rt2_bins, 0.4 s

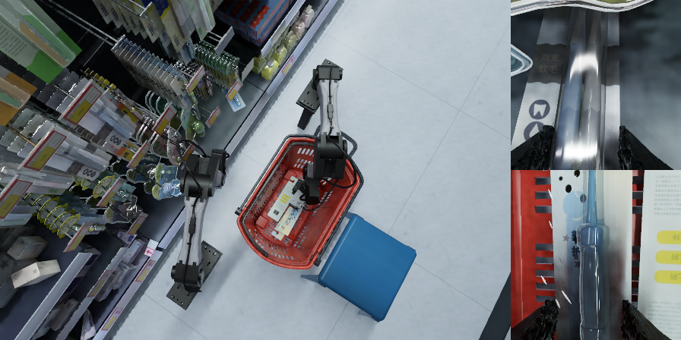R -184 -61 94, -10 35 -93, 100 2 -10, 44. L 284 79 193, 76 2 -65, 0 -100 -4, 43. Camera -89 173 1488, 11 -16 -98, -84 -55 0

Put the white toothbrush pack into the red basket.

0 128 128 128 128 128 128 136 128 128 128 128 128 128 147
